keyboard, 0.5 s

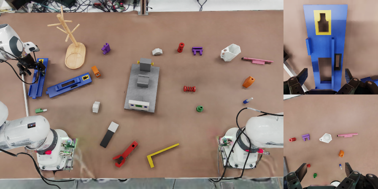R 612 515 632, 2 100 -4, 98 -3 -22, 84. L -691 996 504, 1 97 -25, 100 0 3, 85. Camera 1039, 0 94 34, 100 0 0

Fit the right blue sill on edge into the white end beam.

-
